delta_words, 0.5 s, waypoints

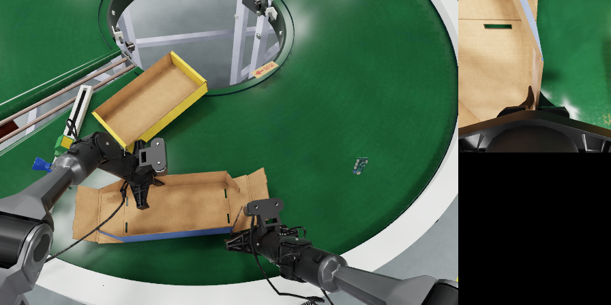R 95 827 244, -26 85 45, -96 -18 -22, 82. L -127 821 366, 46 88 10, -14 -4 99, 3. Camera 850, 5 88 48, 100 -5 0

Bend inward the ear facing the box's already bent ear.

R left 42 up 31 away 5 tipaway 5 ccw 8 tipright 4 close 34 L right 3 down 8 near 11 tipnear 3 cw 2 close 3
